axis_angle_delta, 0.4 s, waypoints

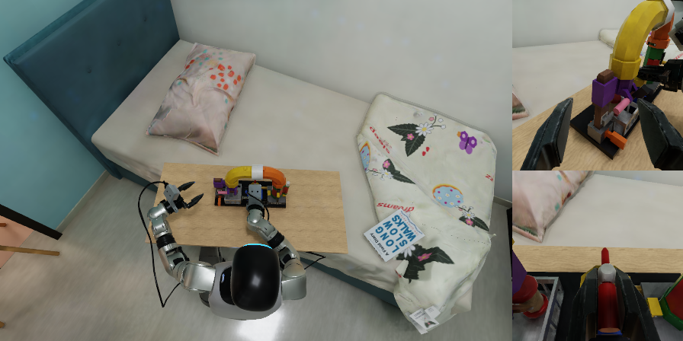R 390 0 195, 97 4 -25, 4 -100 0, 15. L 329 221 264, 67 -74 0, -74 -67 0, 60. Camera -105 -14 1226, 48 1 -87, 6 -100 2

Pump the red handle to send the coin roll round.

right position: -0.1 -0.2 1.1; rotation: -0.44 0.88 0.16 2.0; gripper: 0.0
left position: 0.0 0.0 0.0; rotation: -0.72 -0.68 0.16 0.1; gripper: 6.0
